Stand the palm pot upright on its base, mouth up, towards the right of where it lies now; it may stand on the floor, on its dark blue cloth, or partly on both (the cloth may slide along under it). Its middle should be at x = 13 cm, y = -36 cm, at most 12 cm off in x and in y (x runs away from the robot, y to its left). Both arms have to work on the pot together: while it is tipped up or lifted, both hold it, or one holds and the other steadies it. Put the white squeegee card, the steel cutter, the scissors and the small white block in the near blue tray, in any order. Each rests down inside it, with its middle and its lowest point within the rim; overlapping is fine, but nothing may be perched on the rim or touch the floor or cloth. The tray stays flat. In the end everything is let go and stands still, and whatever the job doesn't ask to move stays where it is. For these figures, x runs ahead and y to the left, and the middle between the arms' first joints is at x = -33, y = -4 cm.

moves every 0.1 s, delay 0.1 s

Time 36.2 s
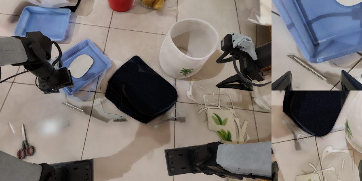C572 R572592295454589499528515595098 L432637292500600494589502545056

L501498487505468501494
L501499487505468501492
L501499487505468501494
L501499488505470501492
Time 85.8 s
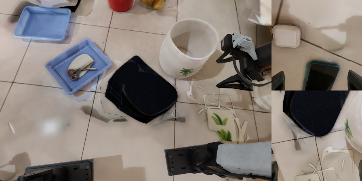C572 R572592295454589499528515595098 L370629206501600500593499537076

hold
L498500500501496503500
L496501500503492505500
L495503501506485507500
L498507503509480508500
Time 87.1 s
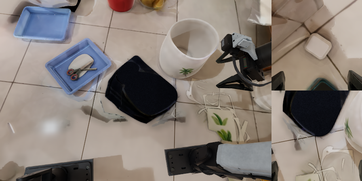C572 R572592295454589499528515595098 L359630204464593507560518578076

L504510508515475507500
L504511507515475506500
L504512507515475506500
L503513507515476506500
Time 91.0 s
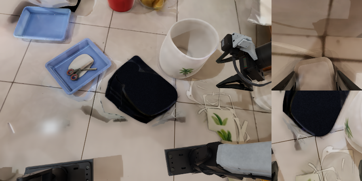C572 R572592295454589499528515595098 L352652204435576498500502600048

L508508504501501497490
L508496504501501497490
L508485504501501496490
L509470507501501497490
L507458509
L503451515500500505490
L503451519499500507490
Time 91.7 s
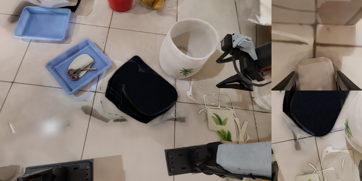C572 R572592295454589499528515595098 L356645207440580501502500600048

L510460525499499506490
L515467526499498505490
L516473527500498504490
L517476527500497504490
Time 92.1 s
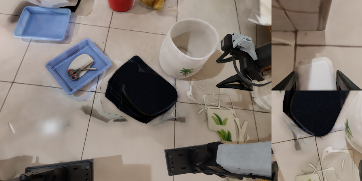C572 R572592295454589499528515595098 L362635220439579504506500600048

L517479528500496504490
L518481529500496504490
L518484528500495504490
L518485527500494505490
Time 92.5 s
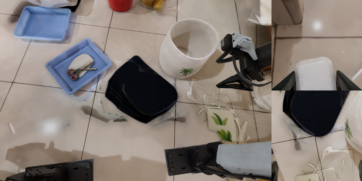C572 R572592295454589499528515595098 L368632232440580505509500600048

L518486527500494505490
L518487526500494505490
L517488526501493505490
L516488527501493505490
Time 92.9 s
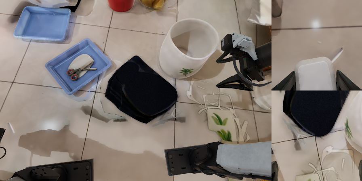C572 R572592295454589499528515595098 L377632244441580505512502599048

L513487528502493506490
L508484532503493508490
L506483536504493508490
L508486536504493507490
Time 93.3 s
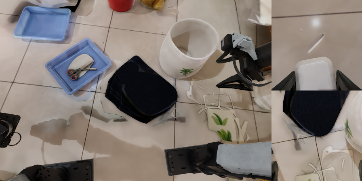C572 R572592295454589499528515595098 L385631256441581505513504599048

L509488535504493507490
L509487536504493507490
L509487536504493506490
L509487538505494506490
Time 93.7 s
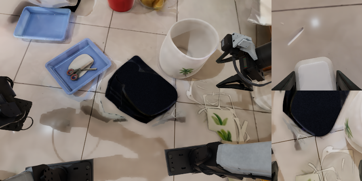C572 R572592295454589499528515595098 L393631269441580503513505599048

L509488539506494506490
L511489539505495506490
L512489539505495506490
L512488540505495506490
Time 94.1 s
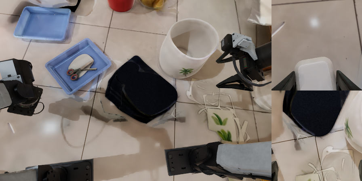C572 R572592295454589499528515595098 L399631280440580503513506599048

L512488541506496505490
L512489542506496505490
L512489541506497505490
L513490541505497505490
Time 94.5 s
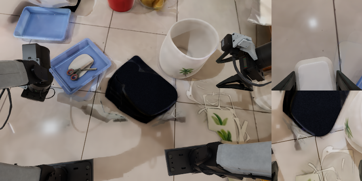C572 R572592295454589499528515595098 L406631292439580504513505599048

L514489541505497504490
L514490543505497504490
L514490543505497504490
L514490542505498504490
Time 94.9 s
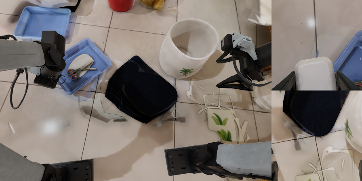C572 R572592295454589499528515595098 L412631305439579504513505599048

L515490542505498504490
L515490542505499504490
L515491543505499504490
L515492542505499504490
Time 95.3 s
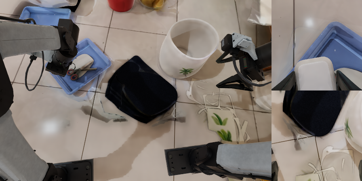C572 R572592295454589499528515595098 L420631318439579505514505599048

L515496541505499504490
L514500541505499504490
L513508537504499503490
L511514534504499503490
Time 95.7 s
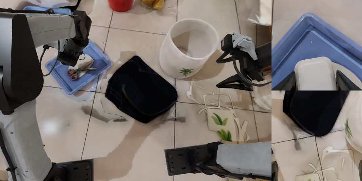C572 R572592295454589499528515595098 L426634331439579506514503599048

L507518526503499503490
L505518521503499503490
L500509513503499503490
L499507511503499503490
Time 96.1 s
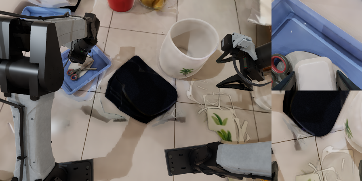C572 R572592295454589499528515595098 L430644337439579506514504599048

L498505511503499503490
L497505510503500503490
L497505507502500503490
L497503507503500503490
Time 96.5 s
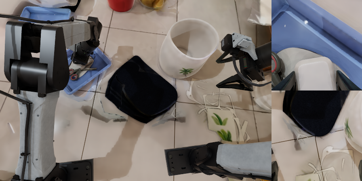C572 R572592295454589499528515595098 L430648337439579505514504599048

L497502508503500503490
L497500508503500503490
L496500508503500503490
L496501508503500503490
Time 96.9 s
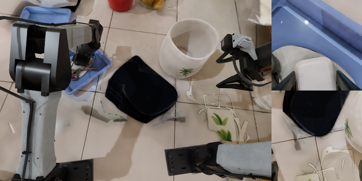C572 R572592295454589499528515595098 L430650338438578506514504599048

L496503507503500503490
L497503505502500502490
L498503503
L498503503
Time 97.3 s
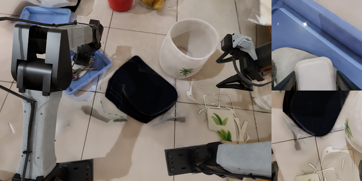C572 R572592295454589499528515595098 L430650339437577507514503599048

L498503503
L498503502
L498503502
L498503502
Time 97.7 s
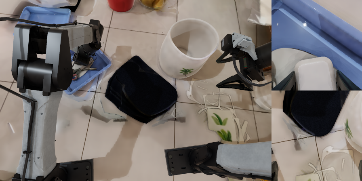C572 R572592295454589499528515595098 L430650339436577507514502599048

L498503501
L499503500
L499503500
L500503499
L501503499500500499518
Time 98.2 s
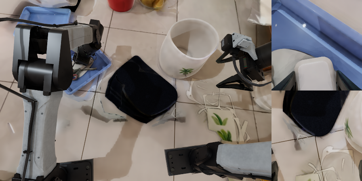C572 R572592295454589499528515595098 L430650340436576508514502599048

L501503499500500499518
L501503498499500499516
L499496498
L499496499
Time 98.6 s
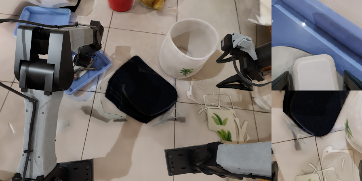C572 R572592295454589499528515595098 L430652340437577508514501599065

L499496500
L499487499
L500477499
L500464497
L500451498
L501440498505500500508
L501434497507500501508
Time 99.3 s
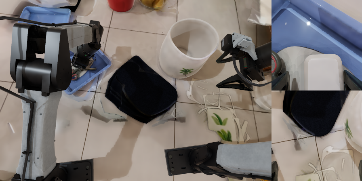C572 R572592295454589499528515595098 L430646336437578504514506599068

L501437491506500501512
L501442485505500501509
L503448479505500501515
L504451475505500501511
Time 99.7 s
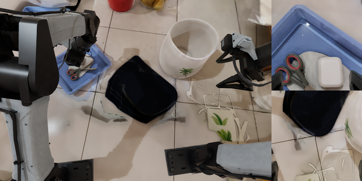C572 R572592295454589499528515595098 L430632330437578505514505599086

L505457477505500501513
L504463479505499501508
L502472488505499501500
L501479494504499501500
